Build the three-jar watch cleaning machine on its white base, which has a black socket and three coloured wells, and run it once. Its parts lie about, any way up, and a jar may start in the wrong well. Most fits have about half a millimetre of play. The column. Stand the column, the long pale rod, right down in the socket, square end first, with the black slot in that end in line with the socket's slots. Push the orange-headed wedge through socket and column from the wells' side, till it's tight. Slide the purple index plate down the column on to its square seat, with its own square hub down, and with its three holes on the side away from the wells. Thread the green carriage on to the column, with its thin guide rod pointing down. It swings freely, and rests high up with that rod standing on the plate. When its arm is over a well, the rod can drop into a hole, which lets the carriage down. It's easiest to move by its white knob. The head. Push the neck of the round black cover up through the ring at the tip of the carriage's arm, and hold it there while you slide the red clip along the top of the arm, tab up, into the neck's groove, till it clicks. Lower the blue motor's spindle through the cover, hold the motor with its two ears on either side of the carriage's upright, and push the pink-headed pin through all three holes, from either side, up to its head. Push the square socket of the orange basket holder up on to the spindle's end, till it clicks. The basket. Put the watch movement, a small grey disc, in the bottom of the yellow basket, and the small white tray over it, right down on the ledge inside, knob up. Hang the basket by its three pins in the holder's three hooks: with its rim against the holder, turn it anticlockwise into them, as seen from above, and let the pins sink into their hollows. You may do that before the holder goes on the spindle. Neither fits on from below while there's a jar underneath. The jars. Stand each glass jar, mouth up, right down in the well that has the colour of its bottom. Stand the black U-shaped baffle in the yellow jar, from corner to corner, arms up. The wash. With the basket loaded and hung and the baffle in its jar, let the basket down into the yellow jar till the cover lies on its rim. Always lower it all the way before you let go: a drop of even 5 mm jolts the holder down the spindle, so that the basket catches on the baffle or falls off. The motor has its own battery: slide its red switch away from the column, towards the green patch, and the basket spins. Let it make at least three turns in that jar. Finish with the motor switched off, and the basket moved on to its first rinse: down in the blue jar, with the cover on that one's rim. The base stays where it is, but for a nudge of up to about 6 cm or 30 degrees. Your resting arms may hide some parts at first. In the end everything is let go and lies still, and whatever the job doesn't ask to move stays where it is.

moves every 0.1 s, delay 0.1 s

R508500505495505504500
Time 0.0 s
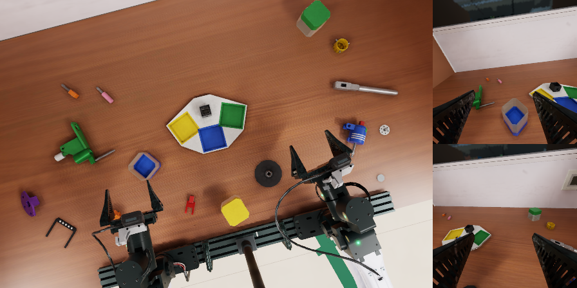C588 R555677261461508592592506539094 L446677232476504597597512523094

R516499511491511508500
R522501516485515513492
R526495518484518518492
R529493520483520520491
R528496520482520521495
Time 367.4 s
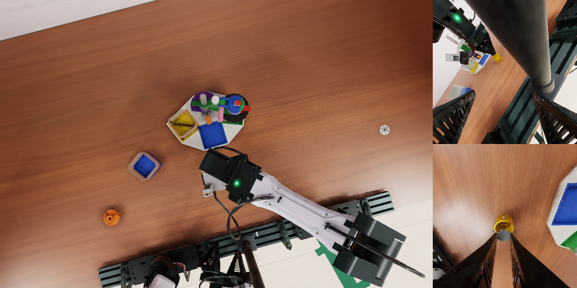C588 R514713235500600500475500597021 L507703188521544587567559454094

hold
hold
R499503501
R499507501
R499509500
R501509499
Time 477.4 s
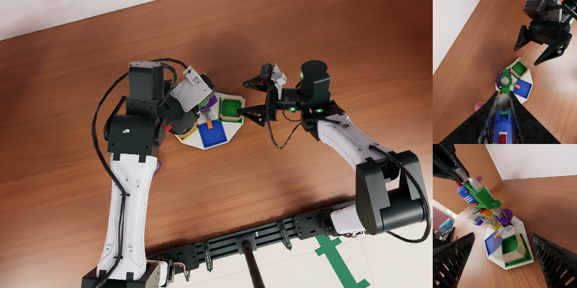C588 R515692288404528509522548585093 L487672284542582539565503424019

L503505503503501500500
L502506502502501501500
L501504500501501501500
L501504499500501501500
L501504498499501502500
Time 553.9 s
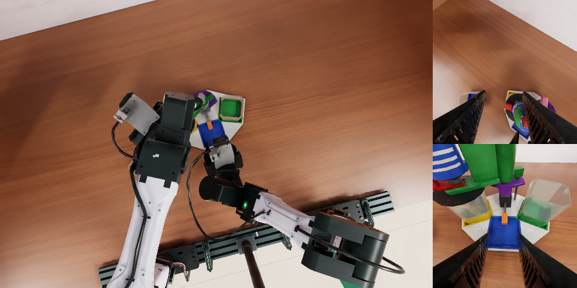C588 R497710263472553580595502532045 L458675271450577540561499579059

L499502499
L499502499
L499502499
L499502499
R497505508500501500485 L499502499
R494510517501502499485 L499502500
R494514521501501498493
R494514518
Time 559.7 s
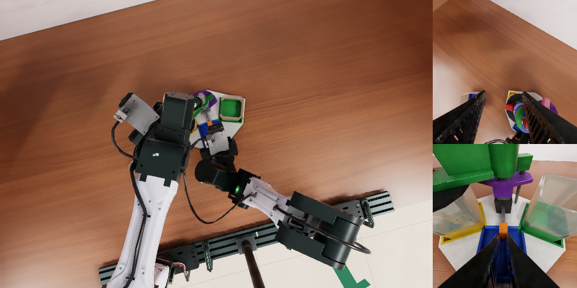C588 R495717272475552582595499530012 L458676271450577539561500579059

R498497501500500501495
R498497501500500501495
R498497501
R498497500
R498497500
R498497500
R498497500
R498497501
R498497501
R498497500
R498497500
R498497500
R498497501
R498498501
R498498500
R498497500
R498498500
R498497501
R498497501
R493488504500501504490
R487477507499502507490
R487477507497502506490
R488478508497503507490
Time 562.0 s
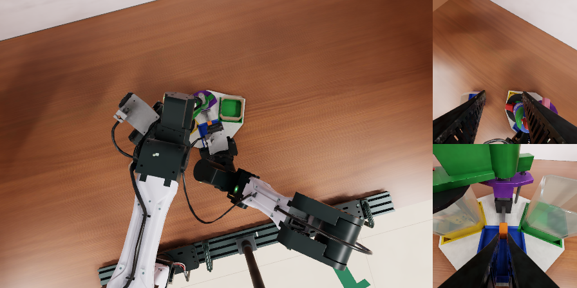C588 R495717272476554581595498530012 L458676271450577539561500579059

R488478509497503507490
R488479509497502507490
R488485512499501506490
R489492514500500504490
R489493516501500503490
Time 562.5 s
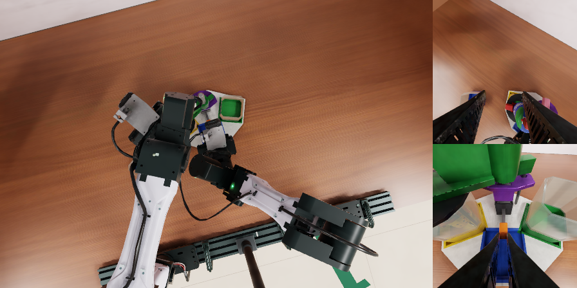C588 R494716273478559578596498528012 L458676271450577539561500579059

R488493516501500503490
R489494516
R489494516
R489494515
R488494518
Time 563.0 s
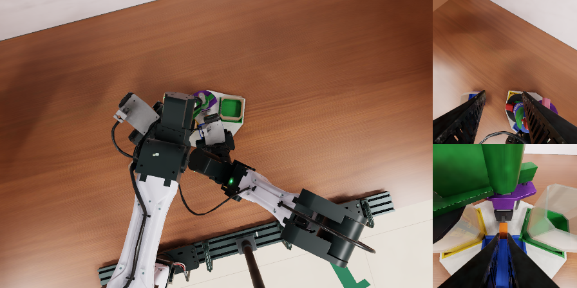C588 R493715276478559578596499528012 L458676271450577539561500579059

R488494519
R489494520
R490494520
R490494521
R491494519502501502490
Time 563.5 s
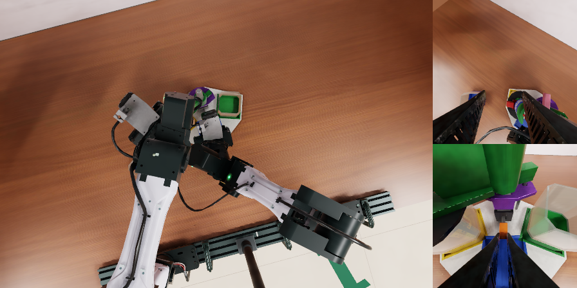C588 R491715279477559577596499529012 L458676271450577539561500579059

R492494516502501502490
R494494514502501502490
R494494514502501503490
R499493509502502503490
R503493504502503503490
R505496501502504502490
R507500499502504501490
R506501498501502500490
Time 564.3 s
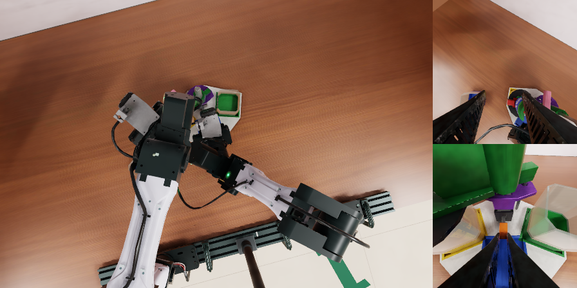C588 R491715280477559577596499529012 L458676271450577539561500579059

R506502498500501499490
R507502499
R507502499
R507502498
R506502498
R507502498
R507502499
R507502498
R506502498
R507502498
R507502499
R507502499
R506502498
R506502498
R504499499501502500515 L504484502501508500500
R502496501501502501515 L508468505501516499500
R502496501501502501512 L513457507499526499500
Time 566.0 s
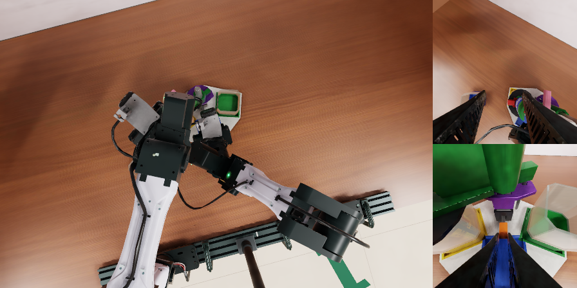C588 R491716279477560577596499529020 L458675272450577539563501577059

R501494503502502502500 L516451506498532498500
R503491496502503503500 L518456504497536499500
R506489490503504503500 L520464504496538499500
R505488487504503505500 L521482505493540499500
R502484487506502506500 L522495507492540499500
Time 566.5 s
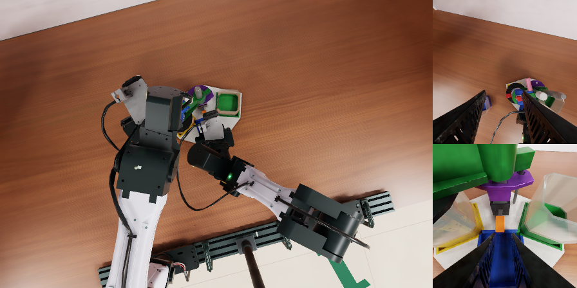C588 R493717277478561576596498528026 L462662275468580550587505549059

R500490492509501505500 L523501507492541499500
R501497496511499503500 L525503507492541499500
R502500498510499501500 L525504507492541499500
R505505498508500497500 L525504507493541498500
R501502503506500497481 L525503507494541498500
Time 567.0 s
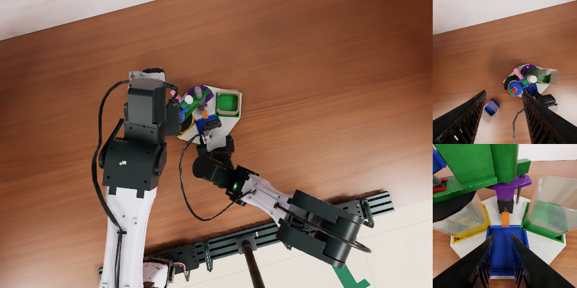C588 R492715274472552581595504531026 L467663278491586549600508504059

R495496509504500500481 L525503506495541497500
R495495513503501500492 L525503506495541497500
R493495514 L524502506495541497500
R497497510502501500500 L524501507496540497500
R502499505501500499500 L523501508497540496500
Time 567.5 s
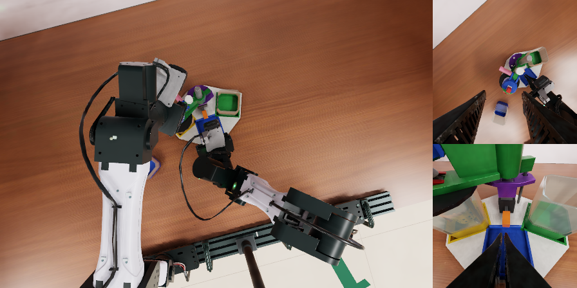C588 R491716275472550582595501532005 L472665280511592537591506458059

R502500503 L525506508498535496500
R502500503 L526511508500531496500
R502500503 L521514505500520496500
R502500503 L517514501500512495500
R502500503 L514508500500507495500
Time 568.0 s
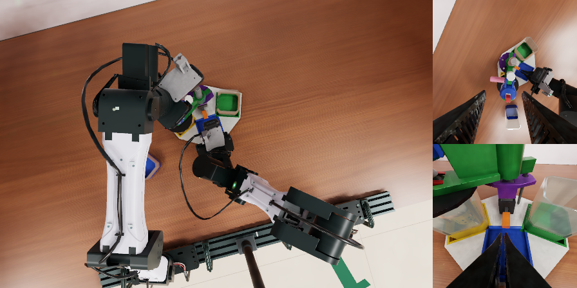C588 R491716275472550582595500533005 L477670284523594527571503430059

R502500503 L513506497499504496500
R502500502 L512502497500504496500
L511502497499503496500
L511501497499503496500
L511500497500502496500
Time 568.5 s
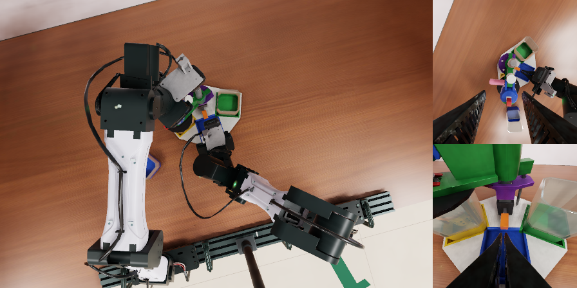C588 R492716275472550582595500532005 L477672284523594526569503428059

L511500497500502495500
L511500497500502496500
L511499497500503496500
L511499497500503496500
L510499497500502496500
L510499497500502496500
L511499497500502495500
L514498496500503494500
L518498495500504493500
L517498496500504493500
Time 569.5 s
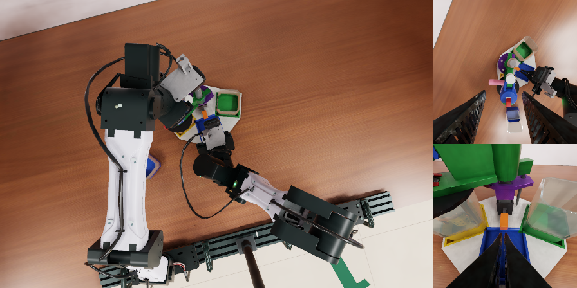C588 R492716276472550582595500532005 L478672284524594525569502428059

L515497496500504494500
L511497497500502496500
L507498498500501498500
L507498498
L507498498
L507498498
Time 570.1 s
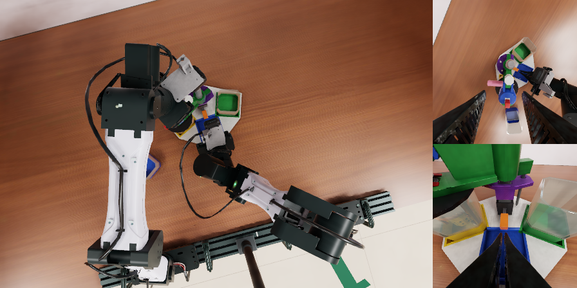C588 R492716276472550582595500532005 L478672284525593525569501428059

L507498498501502497500
L508498498501502497500
L508498498500502497500
L509498498500502497500
L509498498500502497500
L509498498500502497500
L509498498500502497500
L509498498500502497500
L509498498500502497500
L507498498
L507498498
L506498498
L505498498
L504498499
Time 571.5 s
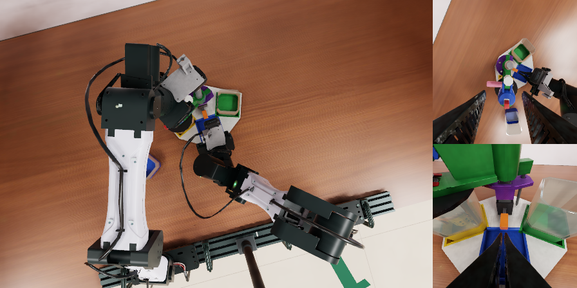C588 R492716276472550582595500532005 L479672284527593525569500427059

L505498499
L504498499
L504499499
L503499499
L503499499
L503499499
L503499499
L503499499
L503499499
L503499499
L502499499
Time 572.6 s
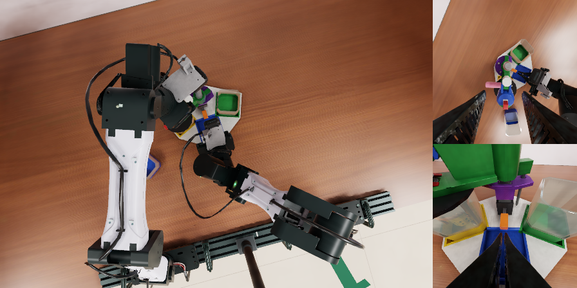C588 R492716276472550582595500532005 L480672284528593525568499427059

hold
hold
hold
L505510501500500500485
L511520503500499501485
L512527503499499501492
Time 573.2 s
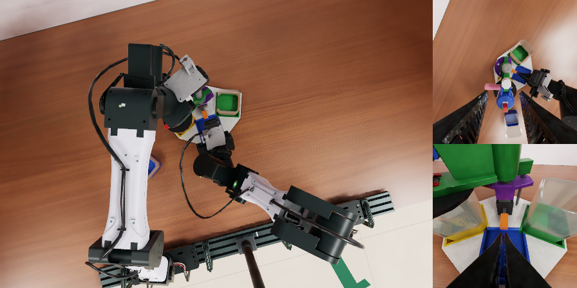C588 R492716276472550582595500532005 L481675285528593525567499426049

L508526502498498501500
L500516503500498501500
L496508503501497501500
L495503502501498501500
L495500501
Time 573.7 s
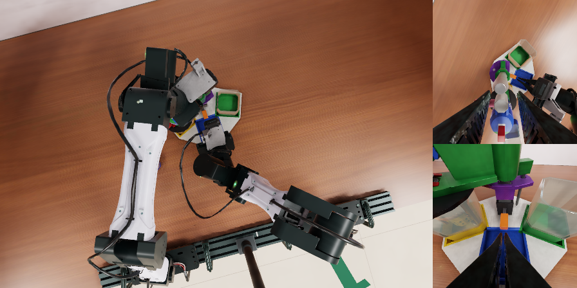C588 R492716276472550582595500532005 L485683286529593524566499425045

L496498501501498501500
L496498501501498501500
L495498501501498501500
L495498501501498501500
L496498501501498501500
L496498501501498501500
L495498501501498501500
L495498501501498501500
L496498501501498501500
L495498501501498501500
L495498501501498501500
L495498501501498501500
L495498501501498501500
L495498501501498501500
L496498501501498501500
L496498501
L497497501
L498497501
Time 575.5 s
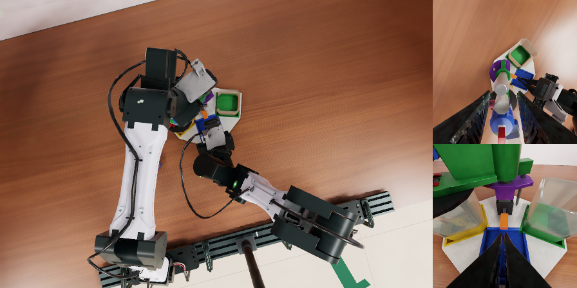C588 R492716276472550582595500532005 L484684286528593524567499426045

L498497501
L498497500
L498497501
L498497500
L498497500
L498497500
L498496501
L498496501
L498496501
L498496501
L499496501
L498496501
L499496501
L499496501
L499496501
L499496501
L499496501
L499496501
L499496500
L500496500
L500496500
L500497501
L500498501
L500498501
L500498501
L500498501
L500498501
L500498501
L500498501
L500498501
L500498501
R500500502 L500498501
R500501504
R500501504 L500498501
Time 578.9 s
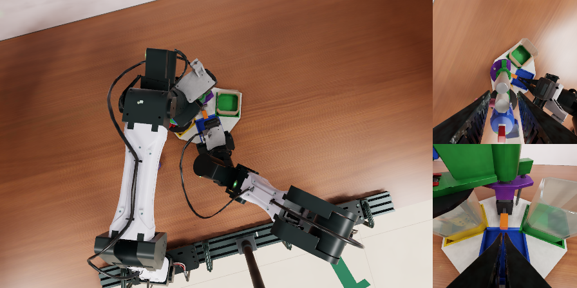C588 R492716276472550582595500532005 L484683286528593524567499426045

R499500503
R498499501
R497498501
R497499501
R497498501
R497498501
R497498501
R497498501
R497498501
R497498501
R497498501
R497498500
R497498500
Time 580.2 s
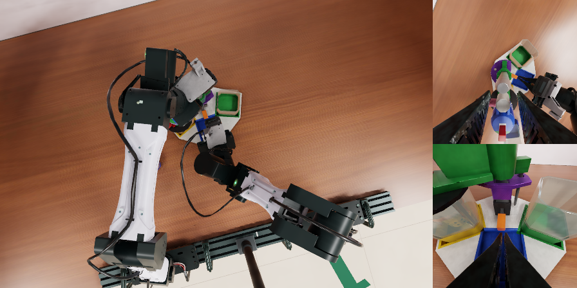C588 R493717277473550582595499532005 L484683286528593525567500426045

R497498501
R497498501
R497498501
R497498500
R497498501
R497498501
R498498501
R498498501
R497498500
R497498500
R497498500
R497498500
R497498500
R497498500
R498498500
R498498500
R498498500
R498498500 L500500499500500500471
R498498500 L500500499500500500471
R498498500 L500500499500500500487
R498498500
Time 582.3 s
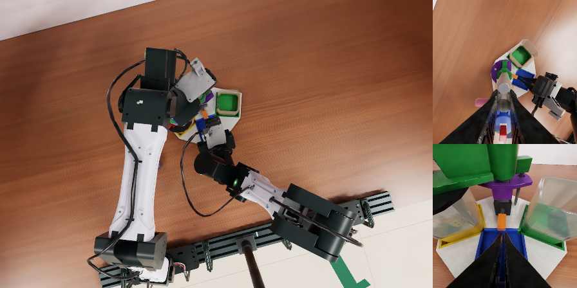C588 R492717277473550582595499532005 L484683286527593525567500426018

R498499500
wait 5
R497499503
R494497506501500501500
R494498507
R497501507
R499502507
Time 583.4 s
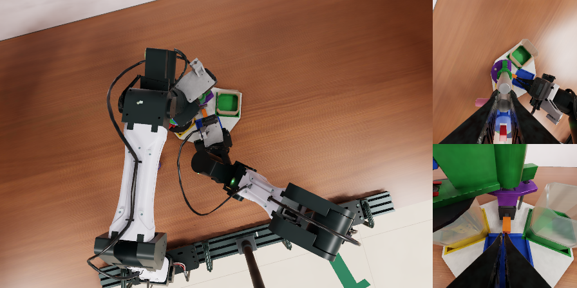C588 R490716278472549583595501532005 L484683286527593525567500426018

R500502508
R500501510 L501501498
R500499512 L502501496
R500497514 L502502494
R500495516 L502503492
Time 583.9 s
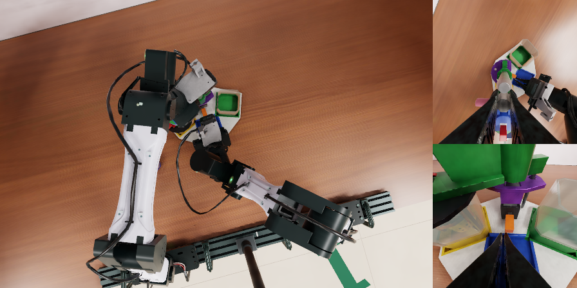C588 R489718278471550581594500534005 L484682286527593526567501426018

R500494518 L502504491
R500494520501503501500 L503504489
R501494519501503501500 L504504490
R501494518501503501500 L505504490496501499500
R502494518501503502500 L506504490496502499500
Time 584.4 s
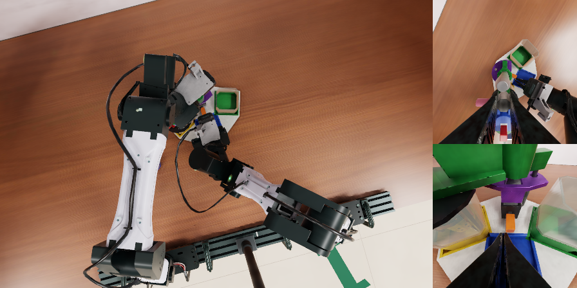C588 R488718279471551581594499535005 L483682286526592529569504428018

R502494517501503502500 L506504490496502499500
R502494517501503502500 L506504490496502499500
R503494517501504502500 L506505490496502499500
R506491512502504503500 L505504493496503499500
R510487507503505504500 L504503496496503499500
R512488503503505504500 L503502500496503499500
R513488500502505504500 L502501503496503499500
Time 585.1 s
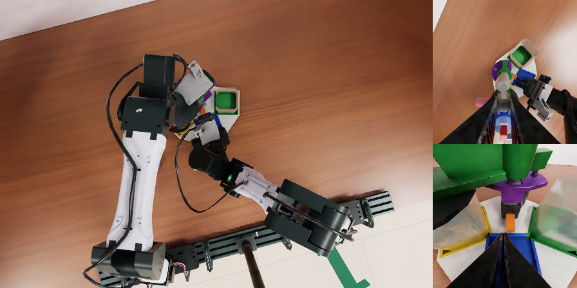C588 R488718279470551581594499535005 L483682285526592529570504428018

R513493498501505502500 L502503505497502499500
R512497495501503500500 L504504504498503498500
R511497495 L505503504498503498500
R511496497 L505503503498503498500
R511496498501503500500 L505503504498503498500
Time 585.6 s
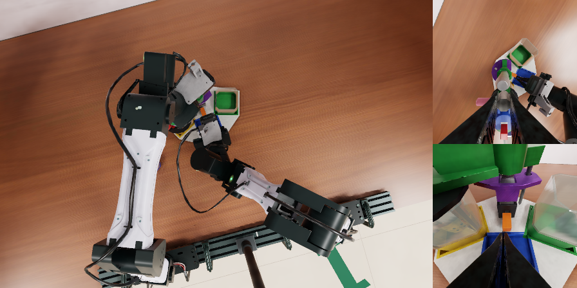C588 R489718279471550581594500534005 L483682285525593528569503428018

R510495498 L505504504499503498500
R510495498 L505503504499503498500
R510495498 L505504503498502498500
R510495498 L505504502498502498500
R510496498 L505504503499502498500
R508496499 L504504503498502498500
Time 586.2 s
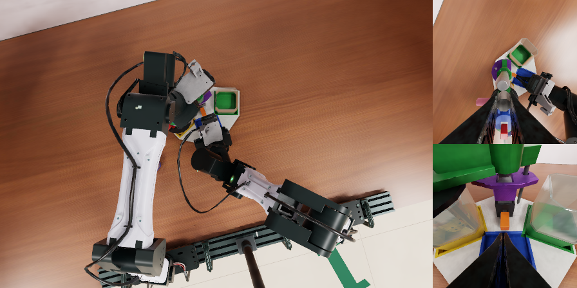C588 R490718278472550582595500533005 L483682285525593527569503428018

R504496500 L504504502498502498500
R503495500 L504504503498502498500
R502496500 L505504503498502498500
R502496500 L505504503498502498500
R502496499 L505504504499502498500
R502495500 L504504504499502498500
R502495500 L504504503498502498500
R502496500 L504504502498502498500
R502496499 L505504503498502498500
R502496499 L505504503498502498500
R498494503501499501500 L505504503498502498500
R494492507501498502500 L504504504499502498500
R495494507501496501500 L504503504499502498500
R495497506500494500500 L504504503498502498500
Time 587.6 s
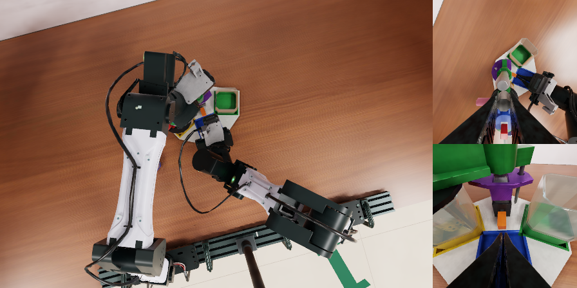C588 R491718279472550582595500532005 L483682285525593527569503428018

R491499511500495499500 L506505499498502498500
R486500516499496499500 L508505495498502498500
R484499518 L508506491498502498500
R484497522 L509506487498502498500
R484496525501499503500 L511507483497503498500
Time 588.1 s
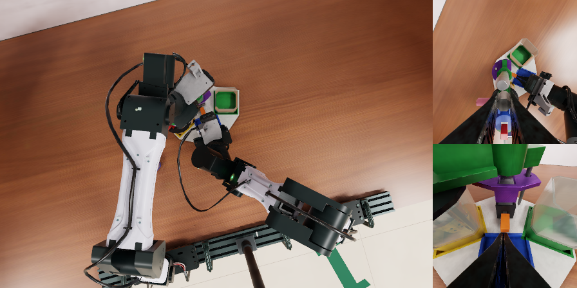C588 R489718280471551581593497536004 L482681285525592529570504429018

R485496527501499504500 L514507481496504498500
R487497525501499504500 L515508481494504497500
R490497523500500504500 L517508481493506496500
R492497523500501504500 L519508481493507496500
R492496523500501504500 L520508481493507495500
